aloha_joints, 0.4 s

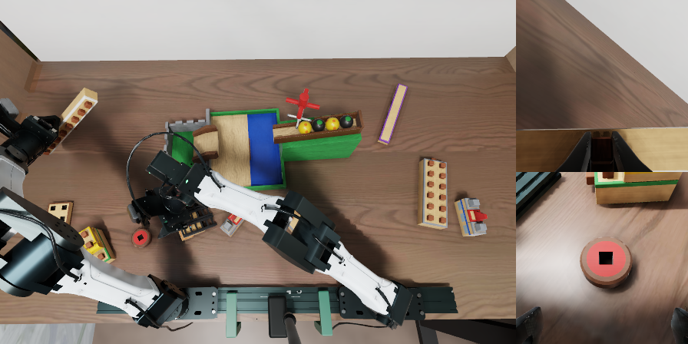R joints 61 146 120 -34 -42 -49, 194 314 68, -39 65 -65, 86 51 0, 77. L joints 47 116 85 -11 41 -8, 431 564 178, 86 -3 -51, 30 -78 56, 13. Camera 60 37 806, 34 2 -94, 0 -100 -2
[0.819, 2.021, 1.475, -0.200, 0.721, -0.145, 0.15, 1.064, 2.544, 2.092, -0.598, -0.733, -0.857, 0.85]

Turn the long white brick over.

[0.860, 1.922, 1.195, 0.054, 0.730, 0.203, 0.00, 1.064, 2.544, 2.092, -0.598, -0.733, -0.857, 0.85]
